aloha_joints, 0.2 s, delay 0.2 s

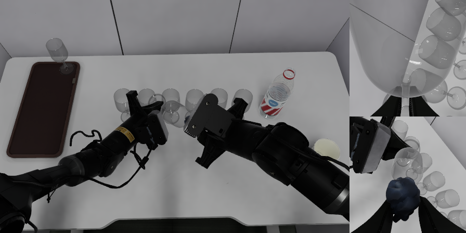R joints 45 77 -69 -7 46 -12, 271 -53 308, 54 43 -73, 79 -56 26, 25. L joints -35 97 -43 0 -31 59, 384 44 190, 78 -54 -33, -53 -28 -80, 7. Camera -4 1 866, 47 0 -88, 0 -100 0
[-0.610, 1.697, -0.755, 0.003, -0.542, 1.021, 0.07, 0.791, 1.336, -1.211, -0.126, 0.801, -0.211, 0.25]

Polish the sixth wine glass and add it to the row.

[-0.612, 1.693, -0.750, -0.001, -0.549, 1.018, 0.00, 0.791, 1.337, -1.211, -0.126, 0.801, -0.211, 0.00]
